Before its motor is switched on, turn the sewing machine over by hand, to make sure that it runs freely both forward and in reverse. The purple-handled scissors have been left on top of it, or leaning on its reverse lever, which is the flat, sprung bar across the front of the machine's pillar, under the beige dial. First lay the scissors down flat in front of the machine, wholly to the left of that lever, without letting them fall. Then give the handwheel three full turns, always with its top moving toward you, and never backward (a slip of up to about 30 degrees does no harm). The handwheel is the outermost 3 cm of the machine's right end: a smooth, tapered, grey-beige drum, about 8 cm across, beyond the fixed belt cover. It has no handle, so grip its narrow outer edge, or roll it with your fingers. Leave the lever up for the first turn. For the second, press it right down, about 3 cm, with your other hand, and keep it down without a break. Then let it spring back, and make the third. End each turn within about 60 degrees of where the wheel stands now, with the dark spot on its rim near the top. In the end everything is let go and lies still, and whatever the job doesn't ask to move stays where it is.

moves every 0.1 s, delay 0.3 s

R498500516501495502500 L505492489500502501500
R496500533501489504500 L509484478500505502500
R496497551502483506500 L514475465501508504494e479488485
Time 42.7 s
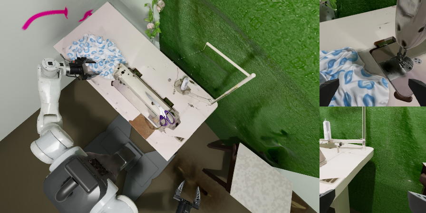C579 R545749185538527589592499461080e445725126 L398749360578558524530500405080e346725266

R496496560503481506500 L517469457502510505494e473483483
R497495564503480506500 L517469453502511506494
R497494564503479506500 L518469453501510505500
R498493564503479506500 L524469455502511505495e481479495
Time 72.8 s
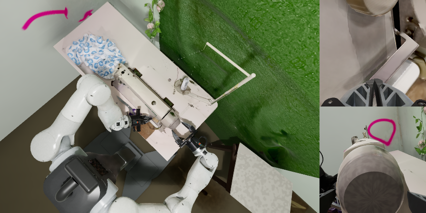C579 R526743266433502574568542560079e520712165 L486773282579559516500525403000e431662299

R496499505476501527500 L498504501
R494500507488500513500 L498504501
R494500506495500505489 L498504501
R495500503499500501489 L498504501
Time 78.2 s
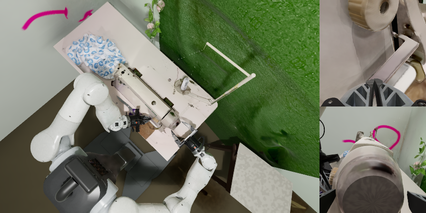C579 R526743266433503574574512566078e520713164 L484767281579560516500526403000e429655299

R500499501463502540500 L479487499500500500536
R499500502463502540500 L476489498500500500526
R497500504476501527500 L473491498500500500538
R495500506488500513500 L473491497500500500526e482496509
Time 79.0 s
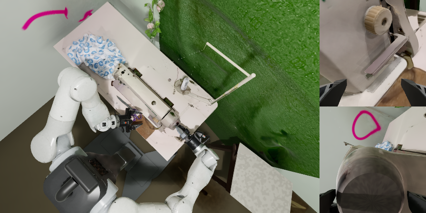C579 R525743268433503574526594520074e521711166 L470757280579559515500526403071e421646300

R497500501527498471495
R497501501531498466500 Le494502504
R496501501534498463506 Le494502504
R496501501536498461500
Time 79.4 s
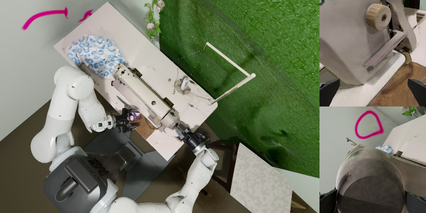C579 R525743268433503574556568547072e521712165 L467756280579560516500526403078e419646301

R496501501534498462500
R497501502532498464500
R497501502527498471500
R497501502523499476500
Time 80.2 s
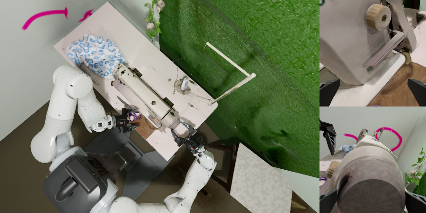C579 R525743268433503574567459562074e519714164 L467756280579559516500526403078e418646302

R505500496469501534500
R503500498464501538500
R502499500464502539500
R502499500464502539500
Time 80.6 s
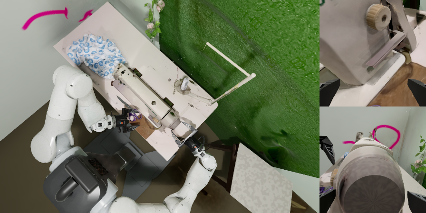C579 R526744266433503574573516566079e520713165 L467756280579559516500526403078e417646302

R501500500464502539500
R499499502464502539500
R496500504476501526500
R495500506489500513500
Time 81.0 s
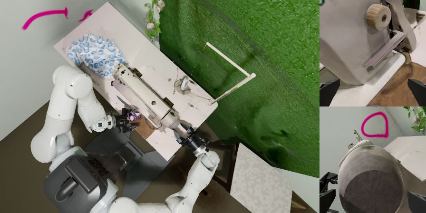C579 R526743266433503574543583535079e521712165 L467756280579559516500526403078e417646302

R495500505496500506489
R496500504499500501489
R498500501500500500493
R498500501500499500494
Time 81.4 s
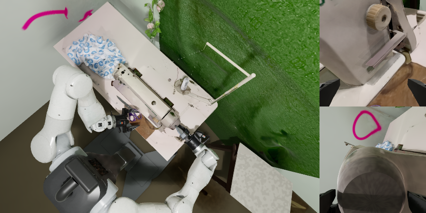C579 R525743268433503574526594520075e521711166 L467756280579559516500526403078e417646302

R498500501500499501494
R498500501500499501494
R497500501500500500505
R498500501
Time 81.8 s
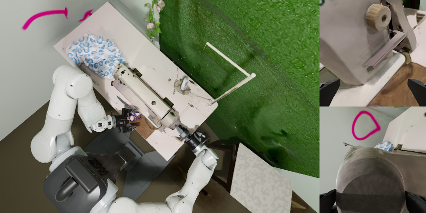C579 R525743268433503574526594519074e521711166 L467756280579559516500526403078e417646302

R498500501
R497500501
R497500501
R497500501510499490500
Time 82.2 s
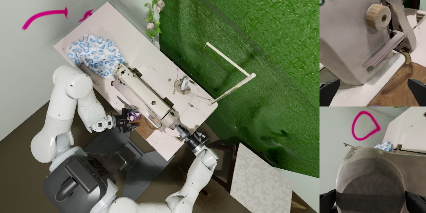C579 R525743268433504575527594519073e521711166 L467756280579559516500526403078e417646302

R497500501519498480500
R497500501526498471500
R497500502531498466500
R496501501534497462500
R496501501536498460500
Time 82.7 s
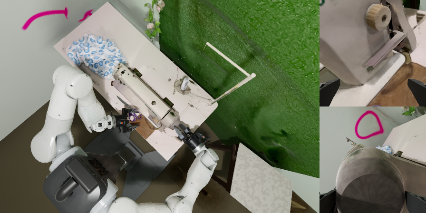C579 R525743268433503575551575542073e521712165 L467756280579559516500526403078e417646302

R497502501535498462500
R497502501532498465500
R497502501526498471500
R497502502522499476500
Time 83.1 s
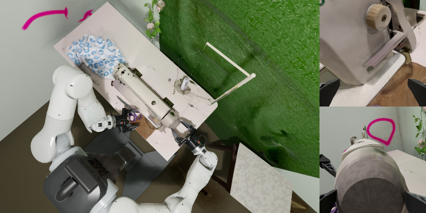C579 R525743268433503574574496567073e520713164 L467756280579559516500526403078e417646302

R500502500512500487514
R502502498502500498507
R504502495488500514505
R506502494475501527500
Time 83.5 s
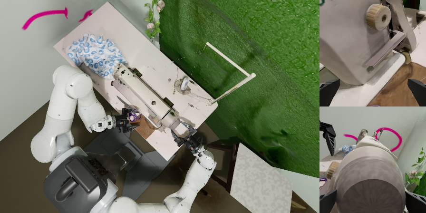C579 R525743268433503574567459562076e519714164 L467756280579559516500526403078e417646302

R505501496468501534500
R505500497465501537500
R503500498464501538500
R502499499464502539500
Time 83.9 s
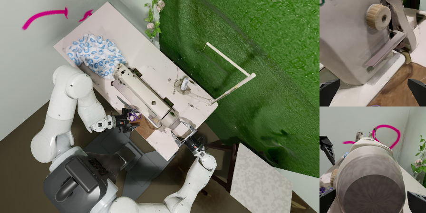C579 R526743266433503574573516566079e520713165 L467756280579559516500526403078e417646302

R501499501464502539500
R500500501464502539500
R498500504476501526500
R495501505488500513500
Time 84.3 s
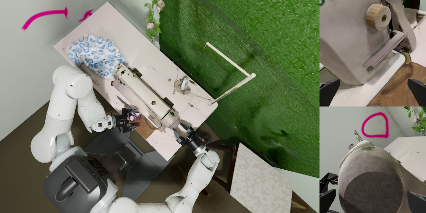C579 R526743266433503574548577541079e521712166 L467756280579559516500526403078e417646302

R496500505495500505489
R497500503499500501489
R499500501510500490493
R499500501519499479495
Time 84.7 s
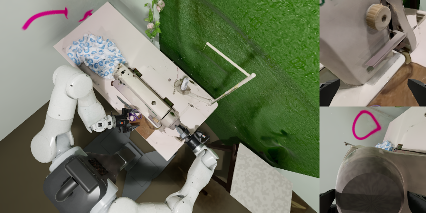C579 R525743268433503574526594520074e521711166 L467756280579559516500526403078e417646302

R499501501526498471495
R498501501531498466495
R498501501534499463505
R498501501536499460500
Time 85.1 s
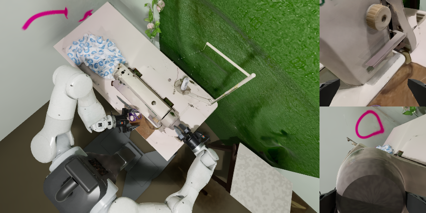C579 R525743268433503574550575543073e521712166 L467756280579559516500526403078e417646302

R498501501534498462500
R498501501532498464500
R498501502528499470500
R498501502523499476500
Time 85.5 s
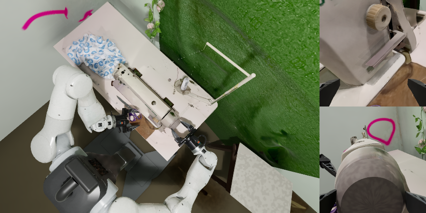C579 R525743268433503574574506567072e520713164 L467756280579559515500526403078e417646302

R500501500512499488514
R502501498502500498508
R504501495487500514505
R507501493475501527500
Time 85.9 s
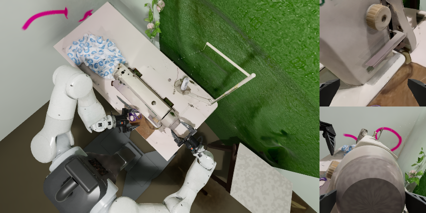C579 R525743268433503574567459562076e519714164 L467756280579559515500526403078e417646302

R506501495469501533500
R504501497465501537500
R503500499464502539500
R502499499464502539500
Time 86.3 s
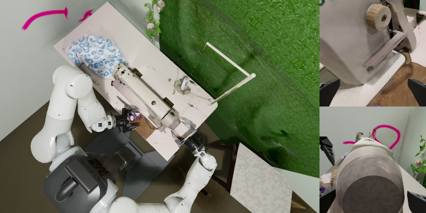C579 R526743266433503574573515566078e520713165 L467756280579559515500526403078e417646302

R501500500464501539500
R500500502464501539500
R498500505476501526500
R495500506488501513500
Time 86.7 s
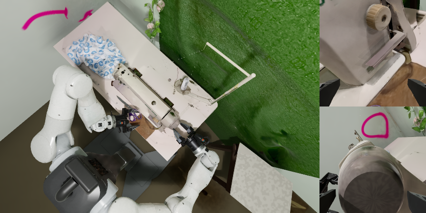C579 R526743266433503574542583536078e521712166 L467756280579559515500526403078e417646302

R495500504495500505489
R496500502499500501489
R498501501509500490493
R498501501519499480494
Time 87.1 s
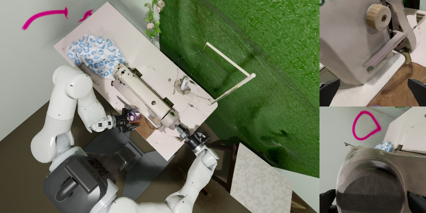C579 R525743268433503574526594520074e521711166 L467756280579559515500526403078e417646302

R498501501526498471494
R498501501531498465504
R498501501534498462500
R497501501536498460500
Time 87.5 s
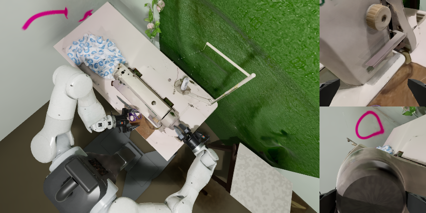C579 R525743268433503574555569547074e521712165 L467756280579559515500526403078e417646302

R497501501534498462500
R498501501532498465500
R498501502528498471500
R498501502523499476500
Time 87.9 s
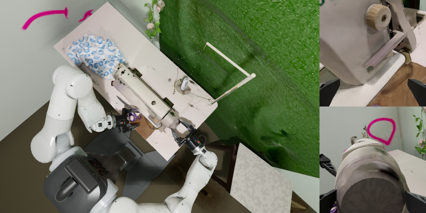C579 R525743268433504574574496567074e519713164 L467756280579559515500526403078e417646302

R500501500512500487514
R502501498502500498507
R506501493498500502505
R511502489497500503500
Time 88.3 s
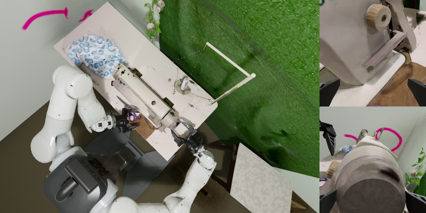C579 R525743268433503574567459562074e519715164 L467756280579559515500526403078e417646302

R517501484493505504500
R521501481488510506500
R522503476486513506500
R522504474486516506500
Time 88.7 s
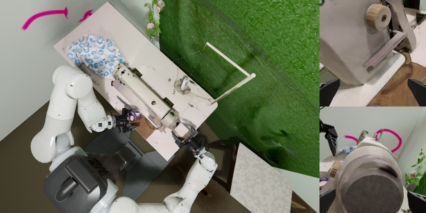C579 R529742265435503576570465562079e519713161 L467756280579559515500526403078e417646302

R516505477489513505500
R511506480491509503500
R506505489495505502500
R502503494
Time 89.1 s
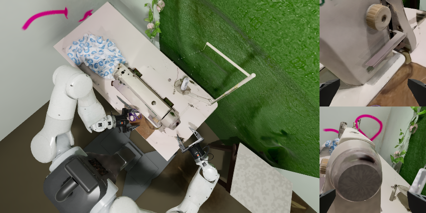C579 R538742257452512587585483550079e519707148 L467756280579559515500526403078e417646302

R500503498
R500502499
R501502499
R500502499
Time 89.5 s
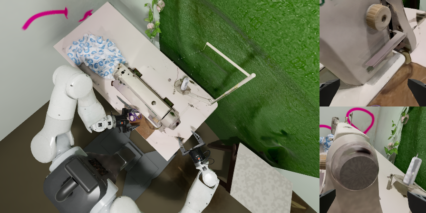C579 R538743255454514588587485548079e518704144 L467756280579559515500526403078e417646302

hold
hold
hold
hold
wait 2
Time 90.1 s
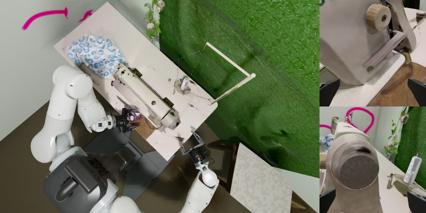C579 R538743255454514588587486548079e518704144 L467756280579559515500526403078e417646302

hold
hold
hold
hold
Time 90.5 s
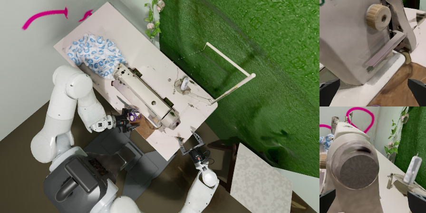C579 R538743255454514588587486548079e518704144 L467756280579559515500526403078e417646302

hold
hold
hold
hold
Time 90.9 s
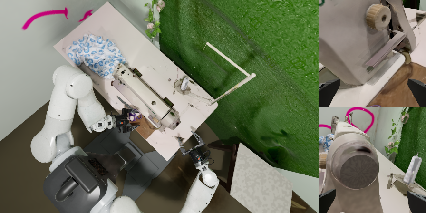C579 R538743255454514588587486548079e518704144 L467756280579559515500526403078e417646302

done
